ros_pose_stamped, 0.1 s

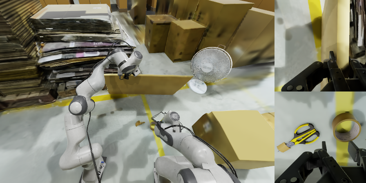R 363 -279 168, 29 5 -96, -19 98 -1, 45. L 653 120 489, 34 38 -86, 91 10 40, 19. Camera -121 -48 1152, 67 4 -75, 9 -100 3
right_pose: {position: {x: 0.3631, y: -0.2790, z: 0.1681}, orientation: {x: -0.097, y: 0.984, z: 0.009, w: 0.146}}
right_gripper: {position: 0.0450}
left_pose: {position: {x: 0.6535, y: 0.1197, z: 0.4887}, orientation: {x: 0.618, y: 0.741, z: 0.262, w: 0.008}}
left_gripper: {position: 0.0190}

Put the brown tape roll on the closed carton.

right_pose: {position: {x: 0.3724, y: -0.2693, z: 0.1454}, orientation: {x: -0.101, y: 0.985, z: 0.014, w: 0.140}}
right_gripper: {position: 0.0453}
left_gripper: {position: 0.0000}
